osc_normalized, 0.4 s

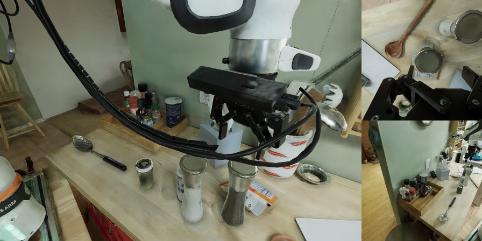R 465 -402 233, -1 -1 -100, -1 100 -1, 88. Camera 178 -556 478, 55 67 -50, 77 -64 -2

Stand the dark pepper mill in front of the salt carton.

[0.001, -0.019, -0.029, 0.000, 0.000, 0.000, -0.99]
